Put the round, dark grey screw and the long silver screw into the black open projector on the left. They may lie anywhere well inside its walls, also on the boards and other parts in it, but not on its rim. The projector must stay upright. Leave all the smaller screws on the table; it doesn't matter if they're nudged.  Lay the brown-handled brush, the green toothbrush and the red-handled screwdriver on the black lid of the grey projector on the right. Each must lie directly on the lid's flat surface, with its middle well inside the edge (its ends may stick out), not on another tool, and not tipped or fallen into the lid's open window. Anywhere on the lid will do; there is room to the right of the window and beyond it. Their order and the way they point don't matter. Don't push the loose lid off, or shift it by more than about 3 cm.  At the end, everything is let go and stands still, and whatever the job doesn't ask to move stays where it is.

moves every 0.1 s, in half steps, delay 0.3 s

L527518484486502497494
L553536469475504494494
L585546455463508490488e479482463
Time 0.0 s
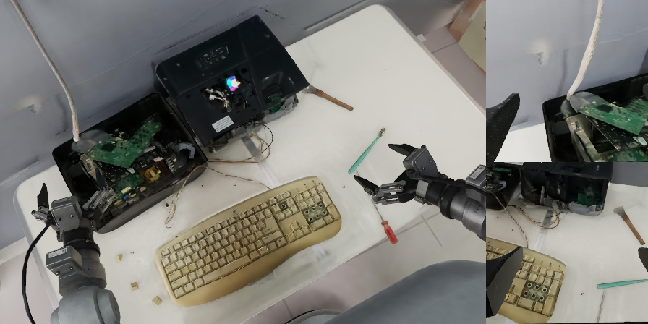C568 R562700333446558561574498567101e617662197 L412702327468528591594502533100e469693173

L601558445455510489488e421470459
L610558444453512488488
L611562447453514490488
L604594442442516491488e243396586
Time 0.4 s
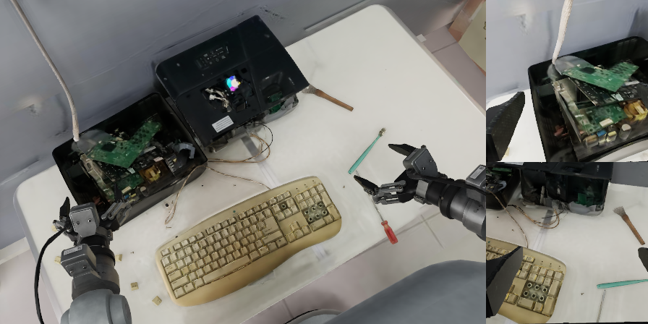C568 R562700333446558561574498567101e617662197 L424712319473550582595502530090e464690170

L603620440432518490488e297414634
L575638453431516492488e353436661
L549644474437514493488e401452674
L515608501456510498488
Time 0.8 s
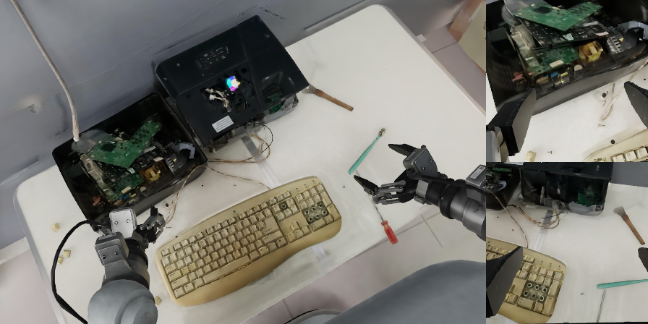C568 R562700333446558561574498567101e617662197 L444725311485574565597499523074e428678175

L502578511471508499488
L499540508485504499488e485482558
L492512506495500503488e490488524
L497500501499500502488
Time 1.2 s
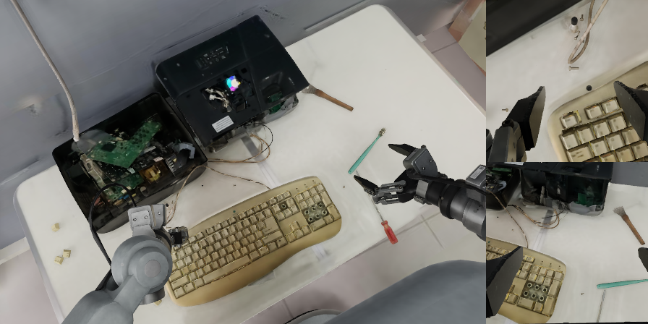C568 R562700333446558561574498567101e617662197 L455750306496594533599499515058e410669201

L497500501500500500488
L499500502500500500488
L497500501500500500488
L497500501500500500490
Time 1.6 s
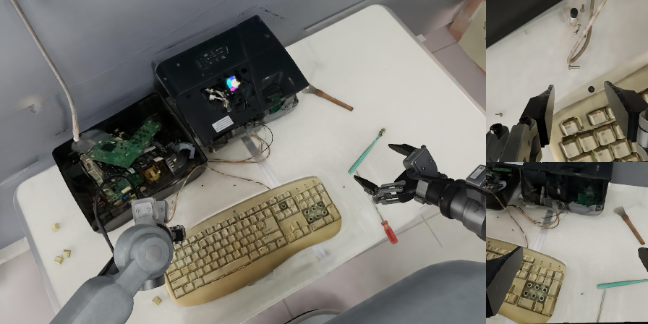C568 R562700333446558561574498567101e617662197 L454753307496596529599500514042e409668208

L497500501500500500494
hold
hold
hold
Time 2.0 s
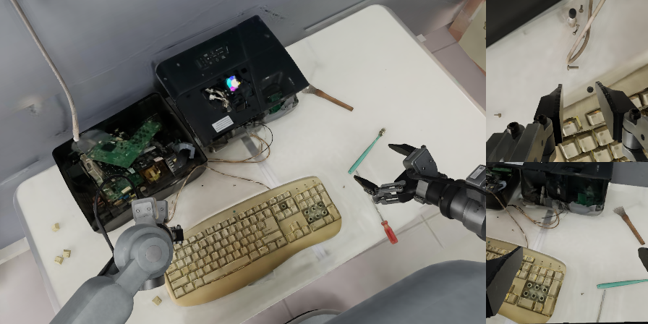C568 R562700333446558561574498567101e617662197 L455753307496596529599500514028e409668208

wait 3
L498518512500496500500
L495536521500492500500
L499536521500494500500e499496534
L499528515e489482534
L496518513
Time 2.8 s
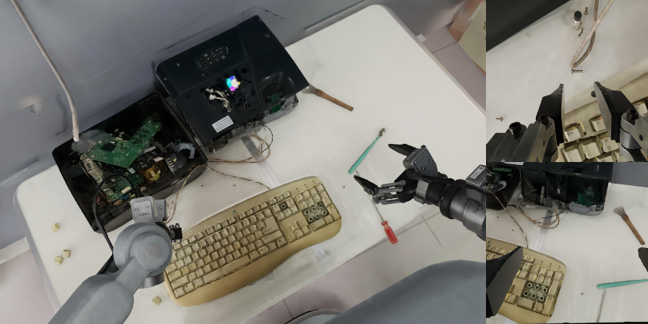C568 R562700333446558561574498567101e617662197 L453755309495596529599500516027e409668209

L498514512
L502508507500498500494e494488519
L503502503500498500494e490486516
L502500501500502500488
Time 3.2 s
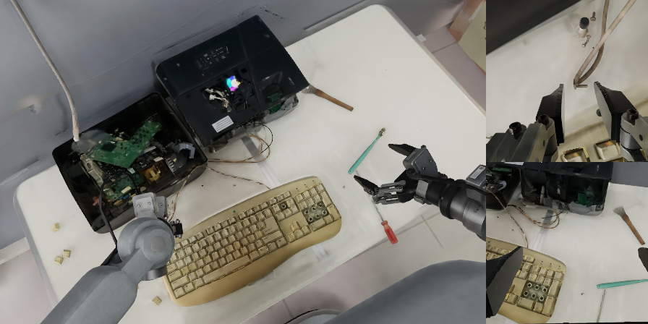C568 R562700333446558561574498567101e617662197 L453760311494596529598501517027e408667214

L500502500500500500488
L498502499500500500490
L500500500500500500492
L500500500502500501493
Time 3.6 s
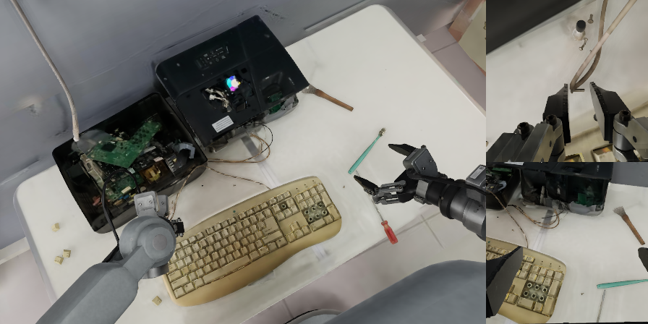C568 R562700333446558561574498567101e617662197 L453761312495596529598500518016e408665216

L500500500502500501495
L503500499500500500495
L505500497500500500504
L505500497
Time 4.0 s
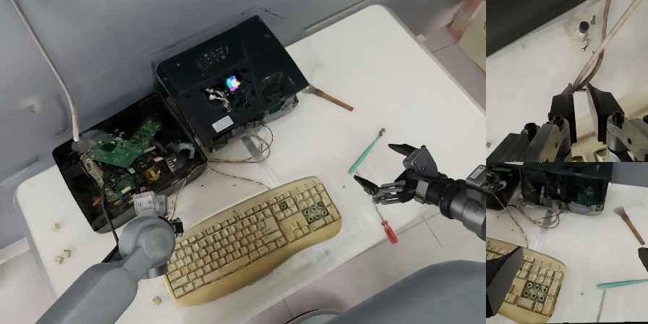C568 R562700333446558561574498567101e617662197 L453761312494595529598500518012e407665216

L505500497
L504500499
L504502499
hold
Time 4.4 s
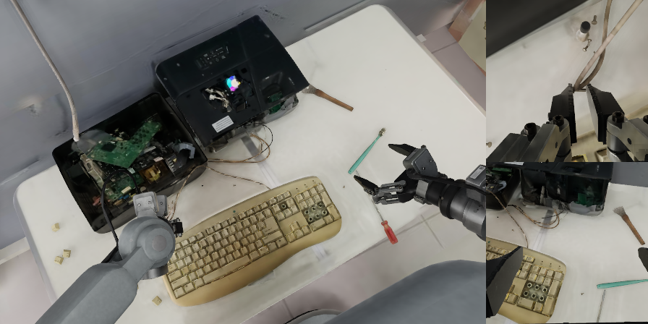C568 R562700333446558561574498567101e617662197 L453761312494595529598501518012e407665216

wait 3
L503468499499498502500
L501436498
L502396518501496503500e476460528
L496376530500494506500e474452546
L500392574504496508500
L511418605504496508500
L509452623500494506500e531474622
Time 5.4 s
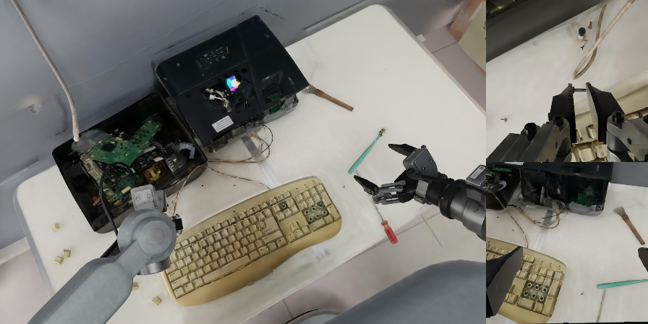C568 R562700333446558561574498567101e617662197 L453748311491596526598503522012e406661220

L506472633501494504500e536464624
L496500619502494507500
L498518601500494506500
L499546565497496503500e536484563
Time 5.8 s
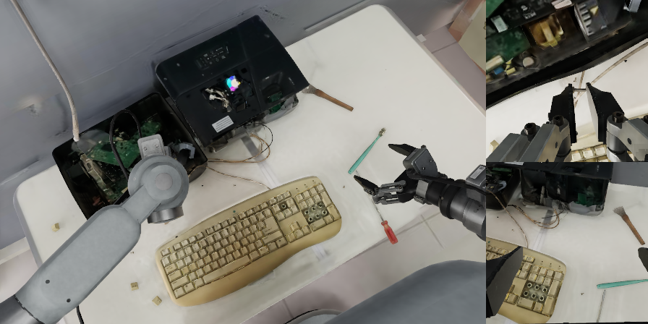C568 R562700333446558561574498567101e617662197 L456734332487596526597507525012e409657239

L496558543e523480546
L485550518
L491534508
L497516503500498500514e501488511
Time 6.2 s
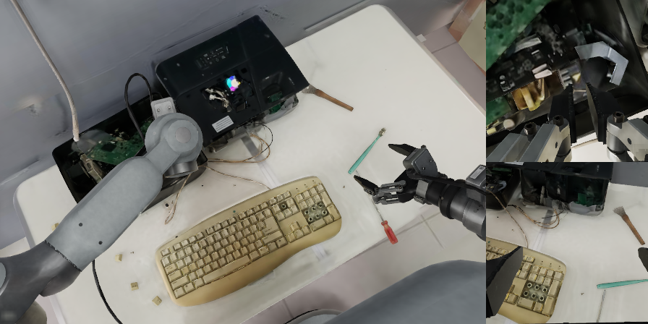C568 R562700333446558561574498567101e617662197 L457739349484595526596509527012e417654254

L501506498500500500510e497486508
L497496503501502503507
L499496504
hold
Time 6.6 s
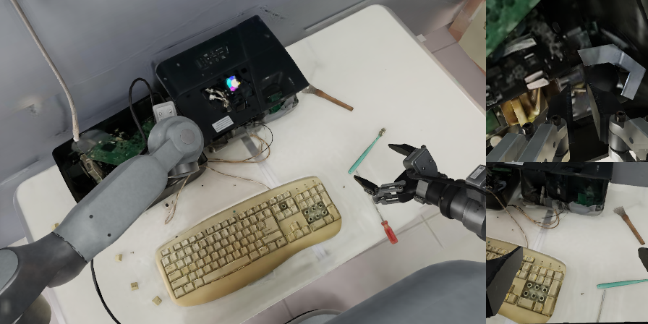C568 R562700333446558561574498567101e617662197 L456746351483595525596510528018e419653257

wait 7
L499474491495496496500
L498448482490492492500
L495436458485488489500
L496440429478484484500e458442488
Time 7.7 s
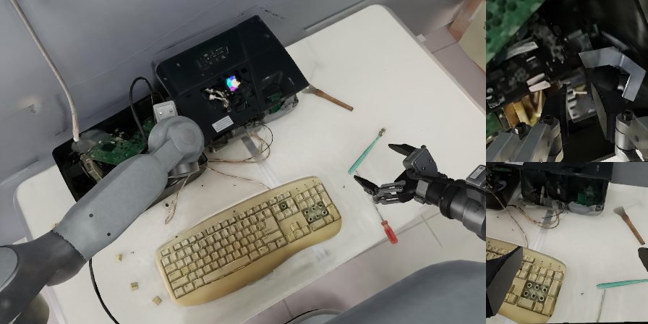C568 R562700333446558561574498567101e617662197 L456745350483595525596510528021e418651257

L496472406478484484500e451446475
L488494399482486490500
L497526385477488486500
L503538389476486483500
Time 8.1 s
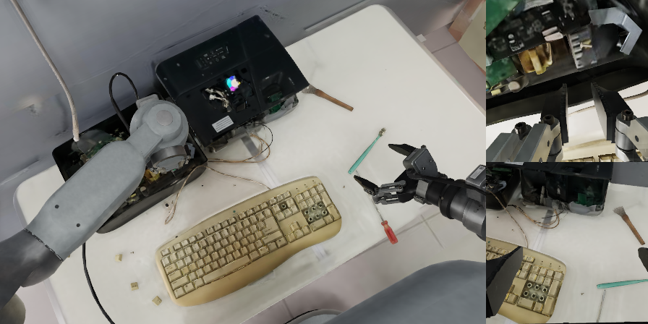C568 R562700333446558561574498567101e617662197 L456735338492599510593504537021e412645255

L503562410476484483500e486506474
L505582430477484486500e499514489
L497576453482488492500
L501562471485492493500
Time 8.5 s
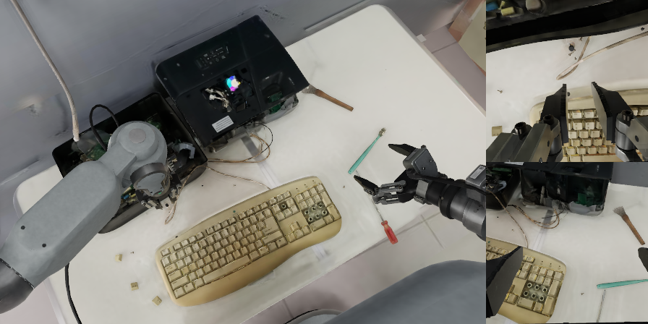C568 R562700333446558561574498567101e617662197 L456740317502600494589501546021e406643247

L504534489493496496500
L502514494
hold
hold
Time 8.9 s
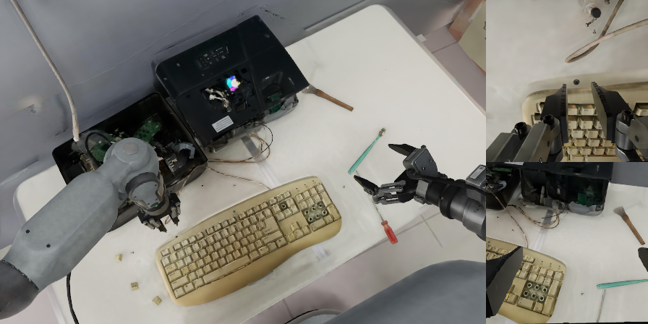C568 R562700333446558561574498567101e617662197 L456753309510598484585500552021e407646246

hold
L504518493505500504500
L508534488513500506500
L513534481507502504500
L508526482501502503500
L504516493
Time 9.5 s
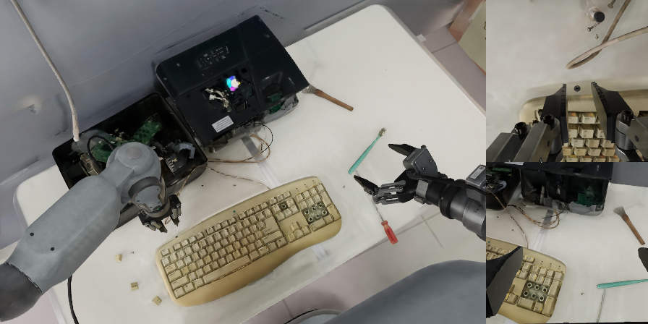C568 R562700333446558561574498567101e617662197 L456756309508599487585500553021e407648245

L506514494
L505510497500500500494
L503504499500500500494
L501502498500500500489
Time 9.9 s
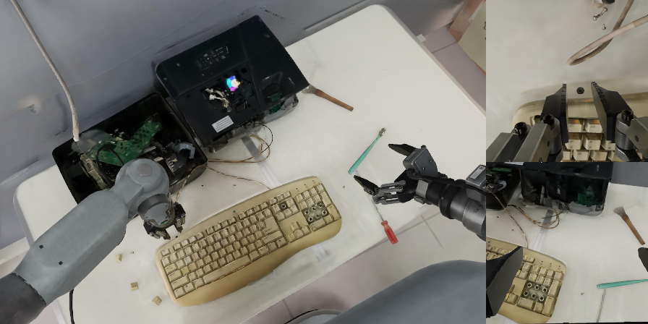C568 R562700333446558561574498567101e617662197 L457760307506599489585501552021e407650243

L500502500500500500490
L501502498500500500492
L501500498500500500494
L501500498500500500495
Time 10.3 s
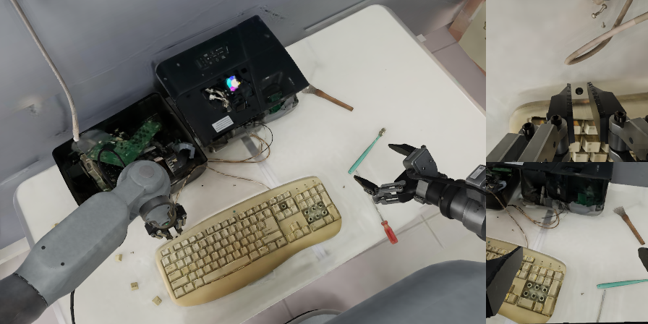C568 R562700333446558561574498567101e617662197 L458761306506599490585501552012e407651243

hold
hold
hold
hold
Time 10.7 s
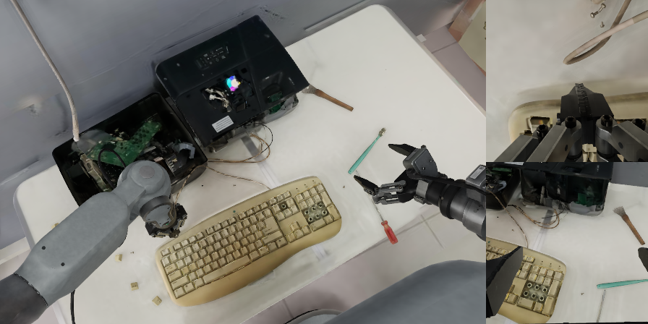C568 R562700333446558561574498567101e617662197 L458761306506599490585500552000e407651243

L500502500500500500504
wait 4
L500500500500500500522
L500500500500500500522
L500500500500500500517
L500500500500500500505
hold
hold
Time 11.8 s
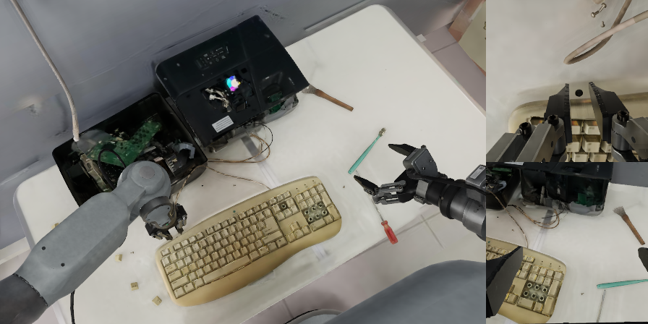C568 R562700333446558561574498567101e617662197 L458761306506599490585500552019e407651243

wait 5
L504500495490500492500
L506500489481500487500
L501500496487498494500
hold
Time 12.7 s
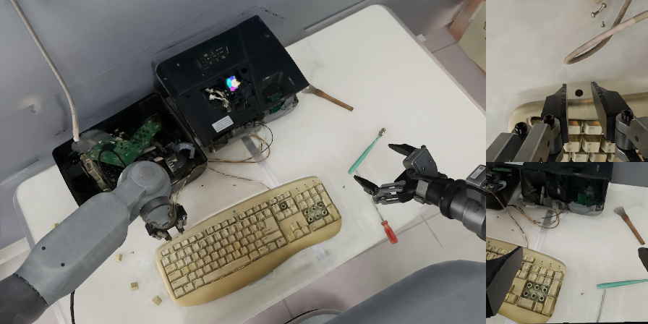C568 R562700333446558561574498567101e617662197 L458761306507599488585500552021e407651243

hold
hold
hold
L502500501500500500494
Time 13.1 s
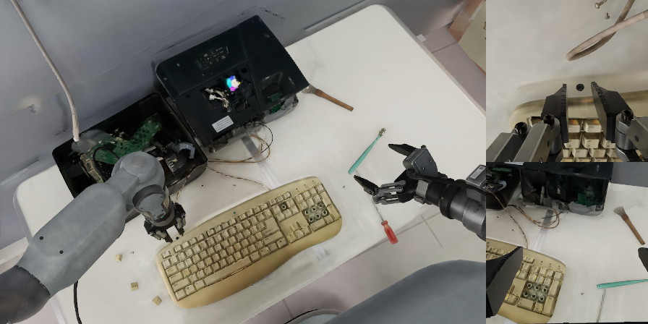C568 R562700333446558561574498567101e617662197 L458761305511598482585500552021e409651245

L502500501500500500494
L502500501500500500489
L500500500500500500491
L500500500500500500492
L500500500500500500494
L500500500500500500495
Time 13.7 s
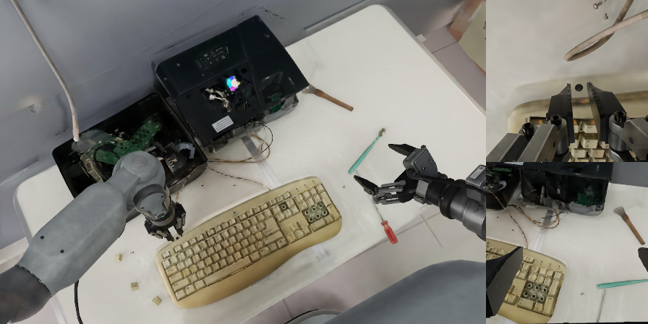C568 R562700333446558561574498567101e617662197 L459761305511598482585500553012e409651245

L500500500500500500495
L500500500500500500495
L500500500500500500495
L500500500500500500504
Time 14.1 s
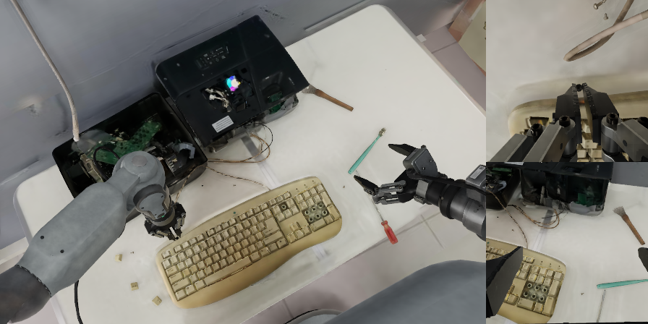C568 R562700333446558561574498567101e617662197 L459761305511598482585500553006e408650245

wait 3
L496468505505506504500
L495436509512510508500
L493400527523514514500
L495382540530518517500
L500396574532522517500
L501418597532524519500
L505450618529522520500e522464560
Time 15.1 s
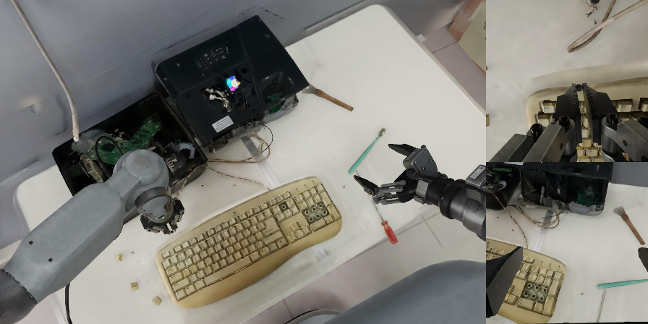C568 R562700333446558561574498567101e617662197 L457748308502600491588502547006e405645245

L506472627528518518500e532470568
L498502613522514516500
L493520597518510515500
L498544563508506509500
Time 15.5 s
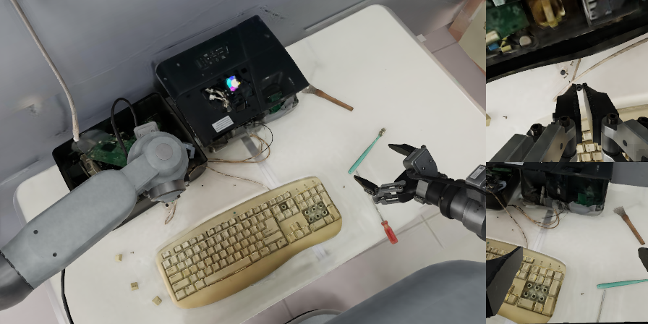C568 R562700333446558561574498567101e617662197 L458734329489598515594506533006e407638251

L501562534
L496554513
L494538504
L497518501500500500516
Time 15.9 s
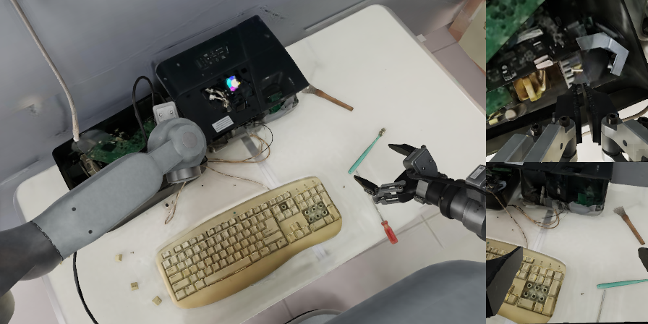C568 R562700333446558561574498567101e617662197 L458739347483595526596510528006e414639260

L498506499500500500516
L498502499500500500512
hold
hold
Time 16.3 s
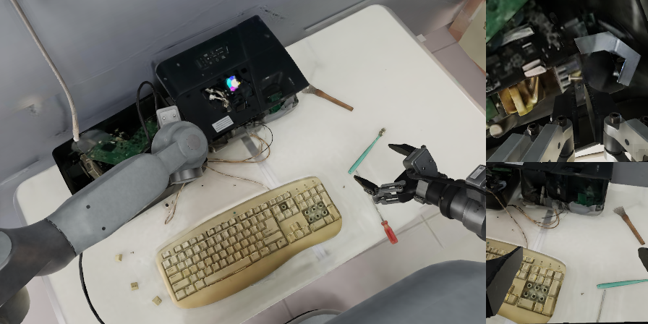C568 R562700333446558561574498567101e617662197 L458745348483595526596510528013e417642262

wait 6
R512524489493504496492 L497472491
R524548479484510490492 L498442482
R537574464475514485481e533454490 L486418461503500499509
R544586456472516484485e544448496 L476412441503502499509
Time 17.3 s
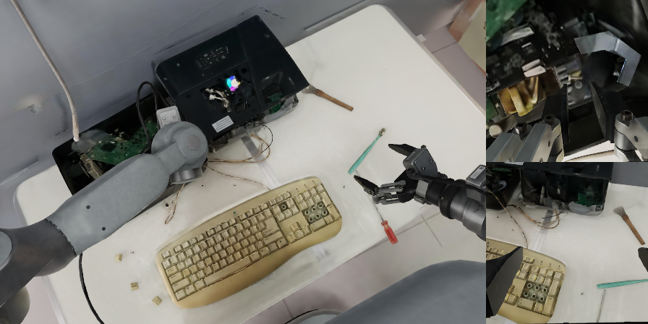C568 R562701333446559561574498567100e617661197 L457745347482595525595510528020e415642261

R548598446468516481477 L460432417502502501518
R547598448468516481484 L457450408503502499514
R546596452470516483476e610412562 L452462399501502498521
R550602445468516481483 L451464401500502500515e448456404
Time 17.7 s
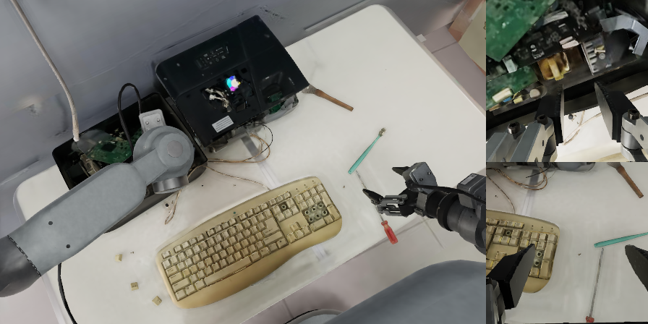C568 R571716326460574554581501559080e624654197 L452732337482595525595511529030e406635252

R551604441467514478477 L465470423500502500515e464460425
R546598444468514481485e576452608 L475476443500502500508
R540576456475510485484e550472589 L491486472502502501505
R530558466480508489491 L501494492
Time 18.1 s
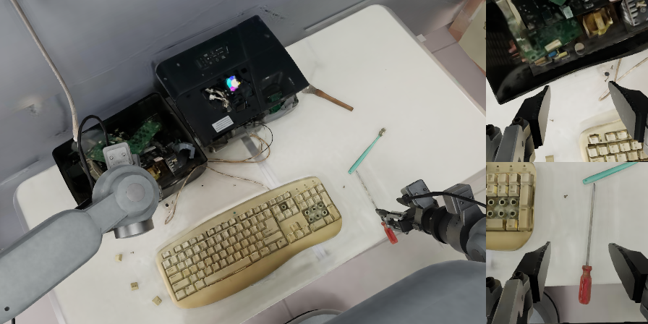C568 R581736317477588541589501546053e639641208 L441724318482595525595510529053e395628234

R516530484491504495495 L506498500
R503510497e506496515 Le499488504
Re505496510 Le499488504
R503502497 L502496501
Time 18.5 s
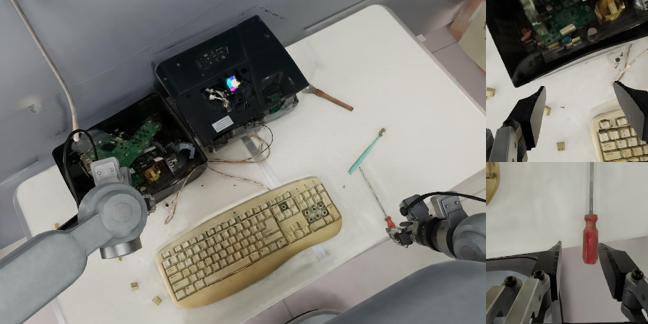C568 R588749309488595528592500539035e649636223 L439722312482595526595510528059e392625228

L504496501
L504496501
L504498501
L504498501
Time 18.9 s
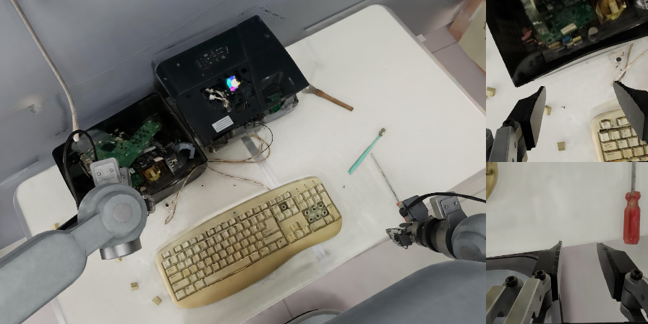C568 R588750309488595528592500539035e649636224 L438723312482595526595511528059e392624228

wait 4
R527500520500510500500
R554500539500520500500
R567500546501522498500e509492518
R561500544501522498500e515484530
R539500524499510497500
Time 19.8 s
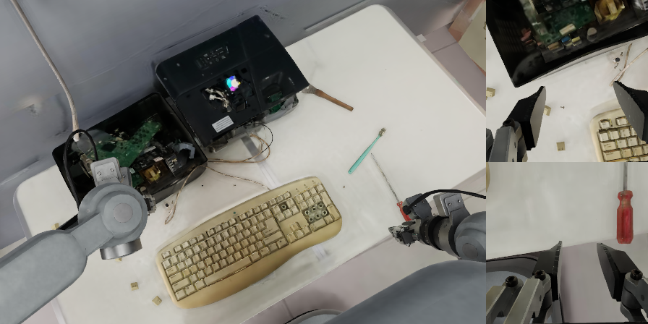C568 R592750311489595528594500535035e649636224 L439722312482595526595510528059e392624228

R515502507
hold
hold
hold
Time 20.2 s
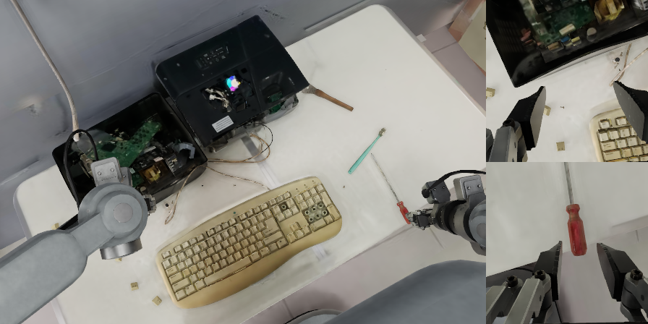C568 R601750318493596529597500524035e651634227 L439722312482595526595510528059e392624228

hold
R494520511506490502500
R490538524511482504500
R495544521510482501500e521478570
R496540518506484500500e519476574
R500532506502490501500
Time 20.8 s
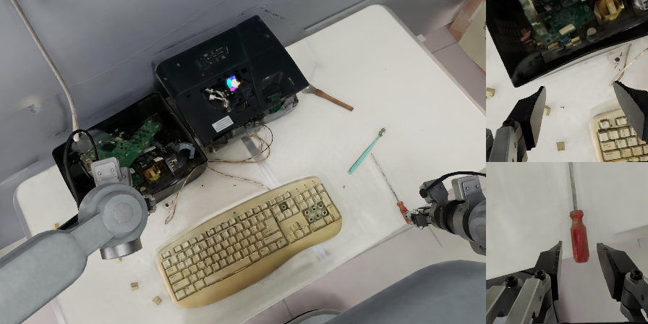C568 R600752320490594531596500529035e652634230 L439722312482595526595510528059e392624228

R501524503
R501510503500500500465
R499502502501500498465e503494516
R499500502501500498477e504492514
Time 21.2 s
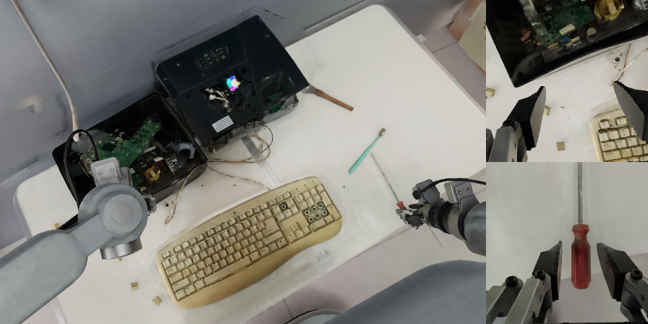C568 R599759323486593534593500537035e654631241 L439722312482595526595510528059e392624228

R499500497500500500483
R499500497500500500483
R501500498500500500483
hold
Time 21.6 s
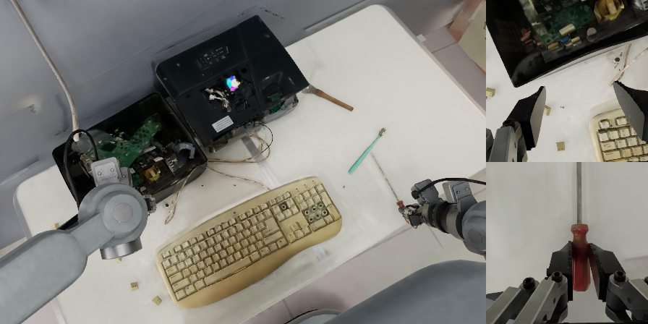C568 R599760324487593535593499538018e654631243 L439722312482595526595510528059e392624228

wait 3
R489468507
R480436514500498500490
R453408539503488503490
R435398554503482503490e512452553
R424394563506480502490e511454569
R425398561506478502490
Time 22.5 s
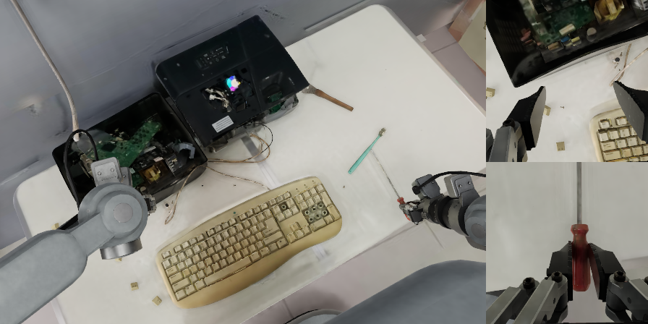C568 R596752325486593533592500539018e655628243 L439722312482595526595510528059e392624228

R425400561505480504490
R423398565506480502490e497480565
R417404571508478503490e493460595
R414414574506478502490
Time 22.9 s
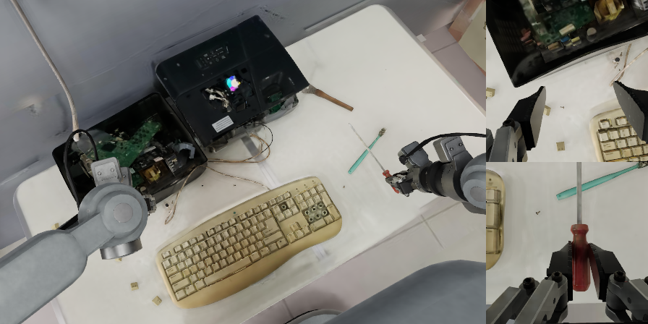C568 R582732336480592532586501551018e656621254 L439722312482595526595510528059e392624228

R411434576504478501490
R409448583506478502490
R404472584504480501490
R404488586504482501490
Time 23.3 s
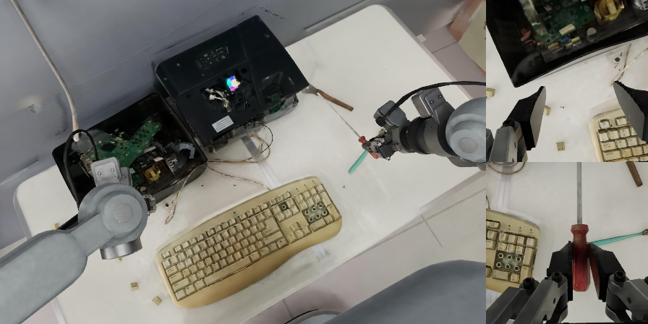C568 R564714350473591531577501563018e654615273 L439722312482595526595510528059e392624228

R401496587502482501490
R405494595503482499490e413468621
R404496596504482501490e404462611
R408498598506482500490
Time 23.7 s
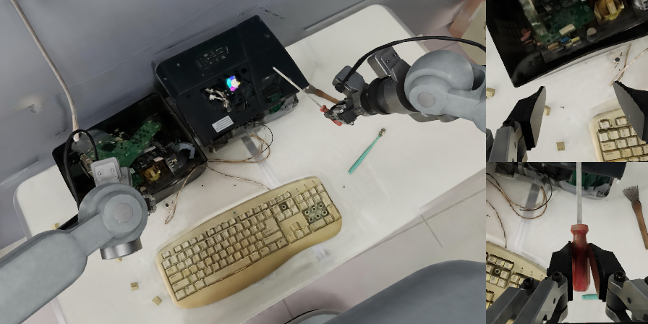C568 R543709366466590529567501575018e643612297 L439722312482595526595510528059e392624228

R411504595504484499490
R413508589504486501490
R440526571504492501490e409482556
R464544549e423486540
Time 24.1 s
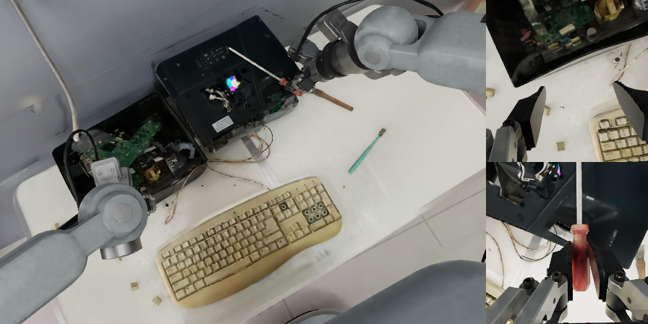C568 R522709383461589525555501584018e624607319 L439722312482595526595510528059e392624228

R491542527
R499530515
R501514504500500500515
R499504502500500500515e492492504
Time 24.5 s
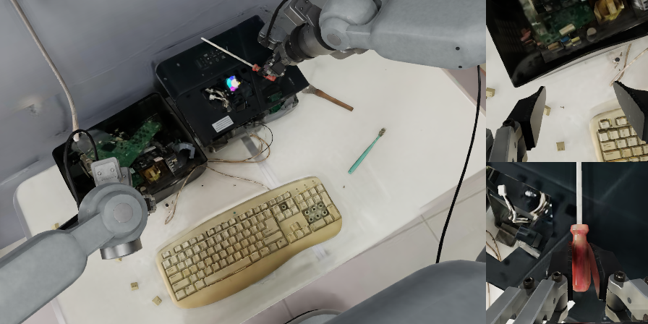C568 R509715394459588524550500587018e608605330 L439722312482595526595510528059e392624228

R499498504500500500512e493490502
R501498504
R501498503
hold
